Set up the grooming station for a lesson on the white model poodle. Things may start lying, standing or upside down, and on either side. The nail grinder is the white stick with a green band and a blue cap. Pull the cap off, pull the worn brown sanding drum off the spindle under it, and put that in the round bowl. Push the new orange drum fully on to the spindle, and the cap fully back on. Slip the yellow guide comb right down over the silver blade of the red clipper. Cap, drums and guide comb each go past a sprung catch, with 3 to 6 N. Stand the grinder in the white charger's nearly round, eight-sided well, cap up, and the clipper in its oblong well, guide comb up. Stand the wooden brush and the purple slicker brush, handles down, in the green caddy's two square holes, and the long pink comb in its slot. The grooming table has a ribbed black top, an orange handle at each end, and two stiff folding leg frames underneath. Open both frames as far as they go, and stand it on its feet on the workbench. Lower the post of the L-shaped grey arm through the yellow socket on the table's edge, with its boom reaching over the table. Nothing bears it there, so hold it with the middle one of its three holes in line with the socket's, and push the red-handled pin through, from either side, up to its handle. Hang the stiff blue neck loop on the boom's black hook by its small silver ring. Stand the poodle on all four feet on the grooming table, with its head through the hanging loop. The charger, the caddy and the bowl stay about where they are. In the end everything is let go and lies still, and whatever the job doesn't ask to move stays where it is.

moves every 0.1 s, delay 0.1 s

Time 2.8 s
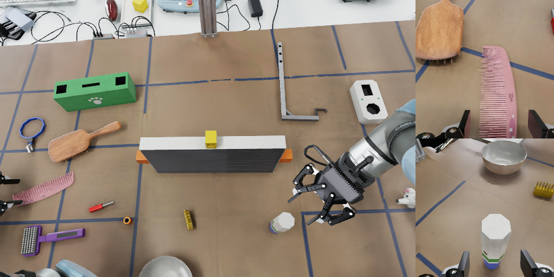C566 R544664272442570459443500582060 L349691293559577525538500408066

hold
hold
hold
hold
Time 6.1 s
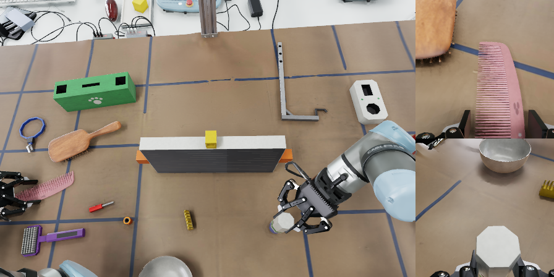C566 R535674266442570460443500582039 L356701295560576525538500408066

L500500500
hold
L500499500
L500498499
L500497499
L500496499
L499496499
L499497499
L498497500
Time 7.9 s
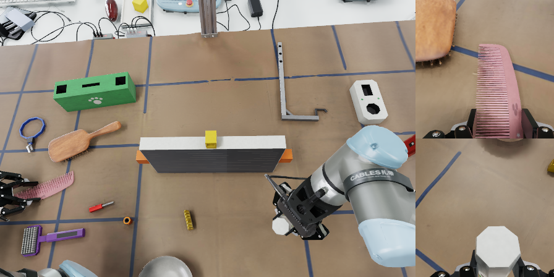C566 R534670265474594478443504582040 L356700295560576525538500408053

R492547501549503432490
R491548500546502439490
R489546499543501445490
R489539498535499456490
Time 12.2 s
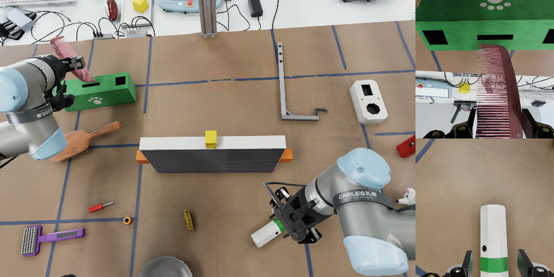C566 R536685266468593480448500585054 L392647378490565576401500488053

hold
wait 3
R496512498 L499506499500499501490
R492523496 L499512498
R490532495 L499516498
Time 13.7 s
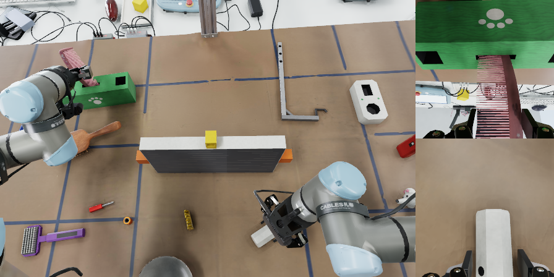C566 R531698264468593480448500586054 L392659379490564576401499487053

L500538499
R500500499500500500461 L500526499
R500500499500500500461 L500517499
R500500499500500500461 L499510499
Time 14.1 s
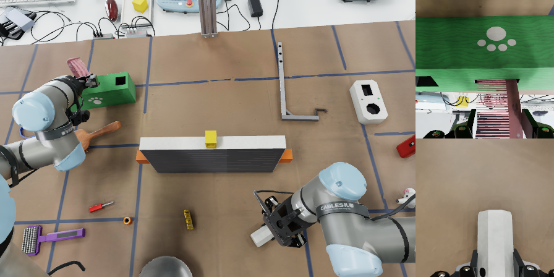C566 R531698264468593480448500586039 L392669379490564576401499487053

L499505499
L500503499
L500502499
L500502499
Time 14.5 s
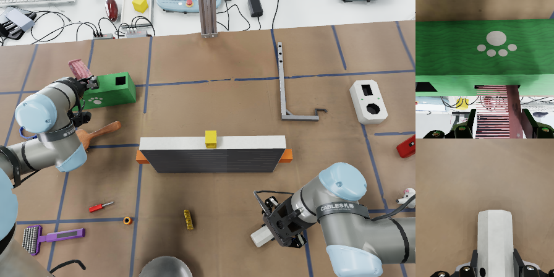C566 R531698264468593480448500586039 L392670378490564576401499487053

L499501499
hold
hold
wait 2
R499488500501499500490 L500499500500500501515
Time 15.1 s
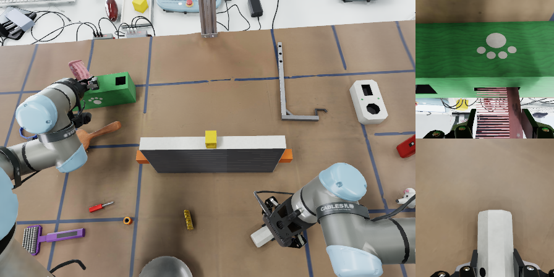C566 R531698264468593480448500586039 L392671378489564576401499487053

R498476501502497499490 L500499500500500501515
R491474502507485497490 L502491491500500501515
R484476503513473495490 L503483482500500501515
R475482504520456492490 L509475467500500500514
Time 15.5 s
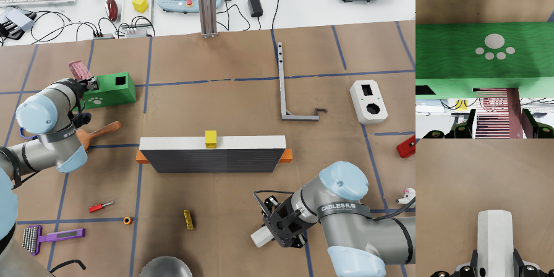C566 R530694264469593481445499583039 L391670378489565575401498487061

R467486505526442490490 L513469456499501499500
R460488507531431489490 L526474441496502495489
R455489507534424488490 L538480430494504492489
R451489508535421487490 L548486420490506488489
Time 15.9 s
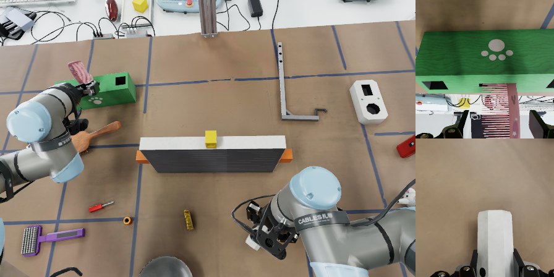C566 R524691265483598490415491551039 L395665368490566575401499488068

R450489508536419486490 L555490415488507485490
R448488508537418486490 L558491411486509483500
R448488508537417486490 L559492409484510481500
R448488508537418486490 L559492408483511479500
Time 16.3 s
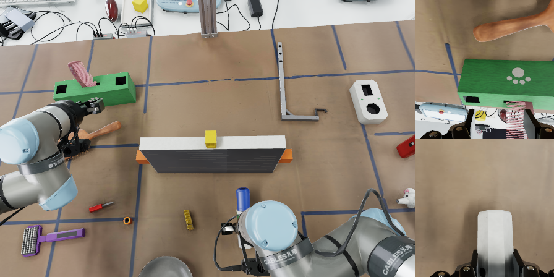C566 R512688267493599512401496484039 L407662348502573568401509493057

R449489506536420486490 L560491407481511477500
R454490505533427487490 L560491407480512476500
R458491504530435488490 L561491407480512475500
R467493502524448491490 L561491407479513474500
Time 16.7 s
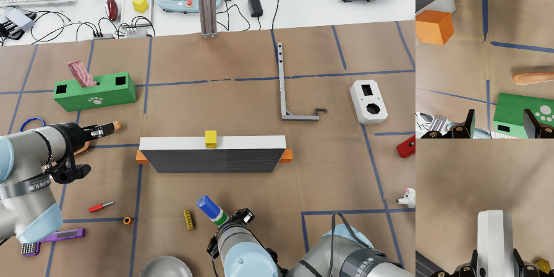C566 R500686269487593536433518428039 L421660326522581555404526500057

R474494502519459493490 L562492408479513474500
R483496501513473495490 L563493408478513473500
R490498500508483497490 L564493409478513473500
R495499500504491498490 L565495411478513473500
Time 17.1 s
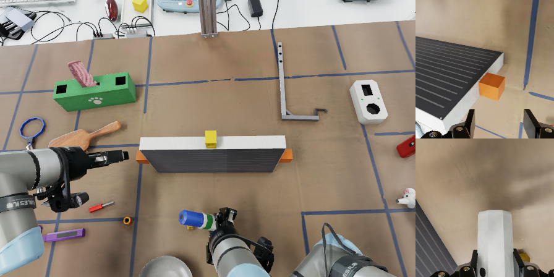C566 R493684269478587545464536414039 L436659304544582537412547503057

R497500499502496499490 L567497412478513473500
L568501417479512475500
L570505421481511476500
L562508434484509481500
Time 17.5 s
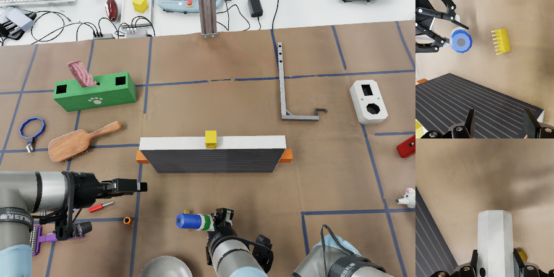C566 R492684269476586546470538413039 L452658283565575516424565502057

L555510447488507485500
L538508464492505490500
L524505478495503494500
L513502488497502497500
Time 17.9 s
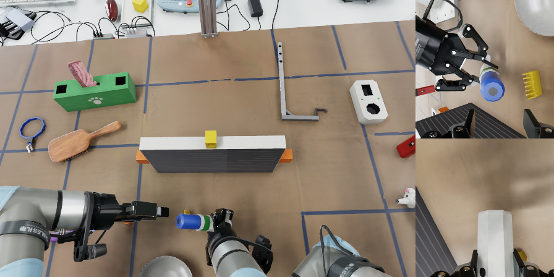C566 R492684269477586546470539413039 L466661269575566503434575499057

L507501494
L504500497
L502500499
hold
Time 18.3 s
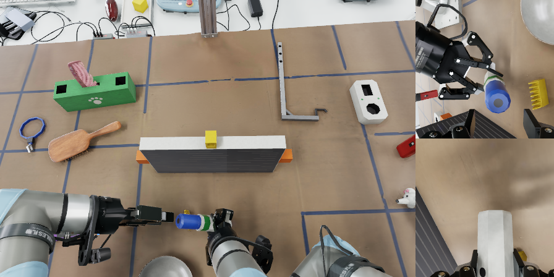C566 R492684269477586546470539413039 L467661268576565502435576498057

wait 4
L507507500
L514515500501500499500
L521521500
L526525499
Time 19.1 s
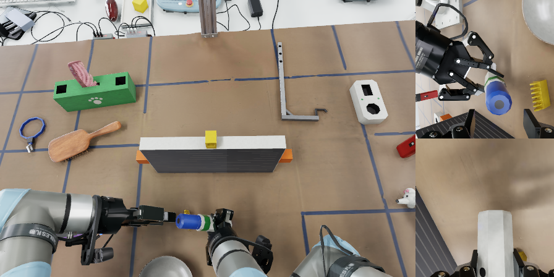C566 R492684269477586546470538413039 L469662268576565501435576498057

L528525499
L528524499
L521518499500500500460
L514512499500500500460
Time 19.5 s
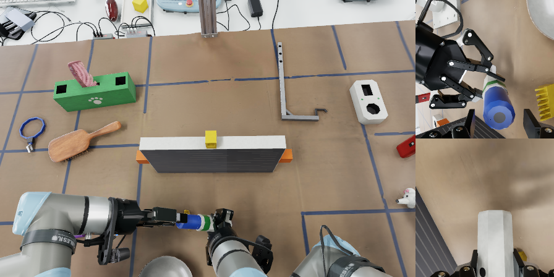C566 R492684269477586546470538413039 L475668268577564502436577499057

L508507499500500500460
L504504499
L502502499500500500460
L501501498500500500463
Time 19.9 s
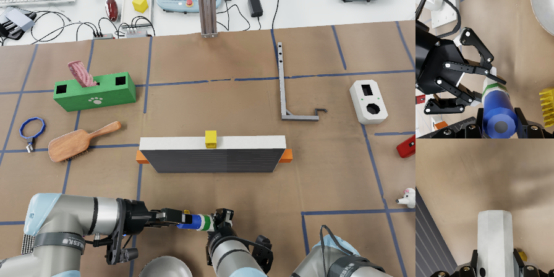C566 R492684269477586546470538413039 L477670268577564502436577499037

L497497498500500500463
L492494498499500500463
L482485498
L472477499
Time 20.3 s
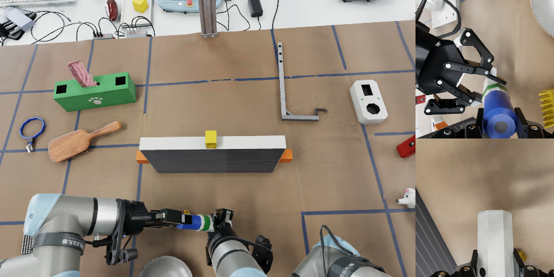C566 R492684269476586546470538413039 L477670268577564501436577498037

L467473499
L465471499
L473477499
L482484499
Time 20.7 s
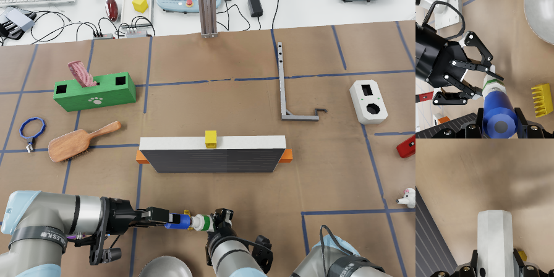C566 R492684269477586546470538413039 L469663268577564501436577498037

L489490499
L494495500
L497497500
L498498500
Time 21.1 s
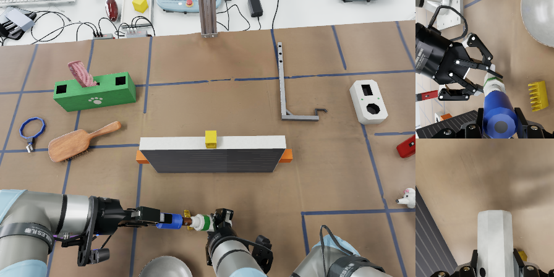C566 R492684269477586546470539413039 L467661267577564501436577498037

hold
hold
hold
hold
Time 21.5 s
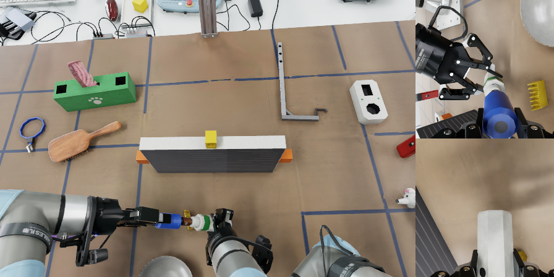C566 R492684269477586546470539413039 L466661267577564501436577498037

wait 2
L498497500500499505490
L494493499499498511490
L488501498497496523490
L482510498496494534490
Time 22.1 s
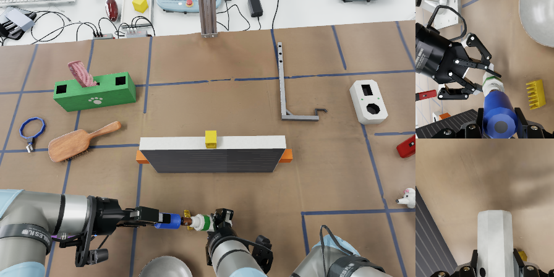C566 R492684269477586546470538413039 L466660267574567502433574497037

L474532497495491546490
L468552497494489556490
L464567498494488558490
L461577499495488558490
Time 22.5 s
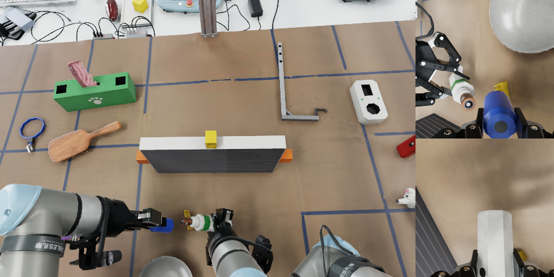C566 R492684269477586546470538413039 L460667266547588500412546490037

L468573500497490546490
L475568500499493534490
L484553500500496521490
L491542498500498512490
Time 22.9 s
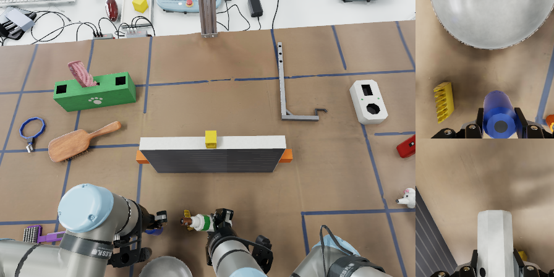C566 R492684269477586546470538413039 L452684266508600499402508481037

L495527498499499506490
L497517498499500503490
L499510498
L499506498
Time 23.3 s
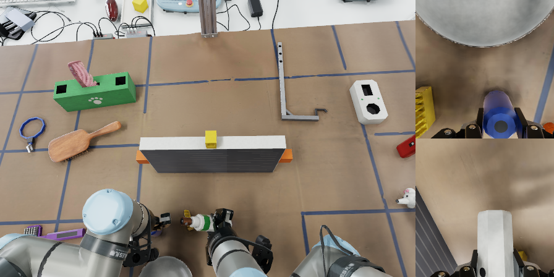C566 R492684269477586546470538413039 L451692266500600499402500480037

L500504498
L500502498
L500502499
hold
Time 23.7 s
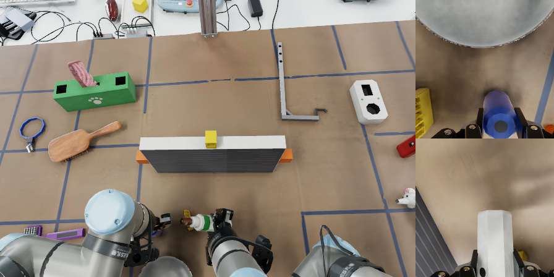C566 R492684269477586546470538413039 L450693266500600499402500480037

hold
hold
L500499500500500500517
L500499500500500500517
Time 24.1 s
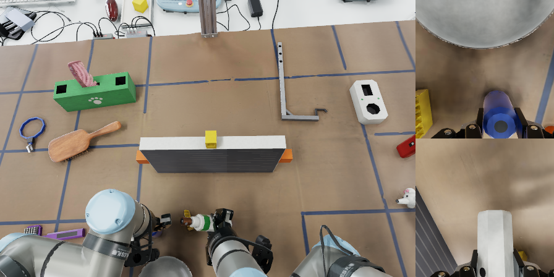C566 R492684269477586546470538413039 L450693265500600498402500480037

L500488500500500500517
L500476500500500500517
L503462502500498496515
L506452503500496492500
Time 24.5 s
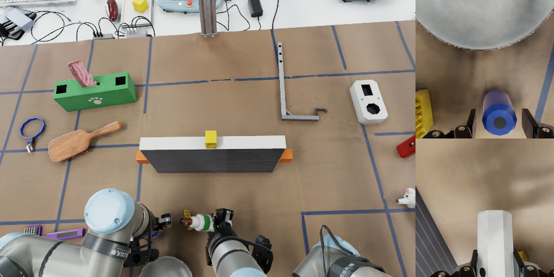C566 R492684269477586546470538413039 L450691265500600498402499480053

L515449503498491478487
L523449504496487466487
L533448505494482453487
L540447506493479443490
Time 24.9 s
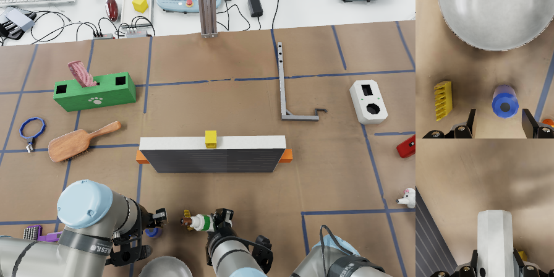C566 R492684269477586546470538413039 L453680265515599496404513474049

L544452507493478443500
L545457508494479445500
L540467508496482455500
L534475508497485464500
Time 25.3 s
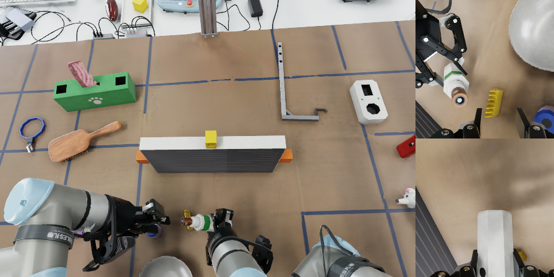C566 R492684269477586546470538413039 L464670266558582496425551457040

L523484506498490476500
L514490504499494485500
L507494503499496492500
L503497501500498496500
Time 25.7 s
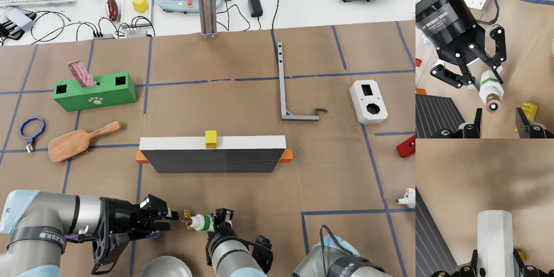C566 R492684269477586546470538413039 L470665267575566501444565450040

L501499501
hold
hold
hold
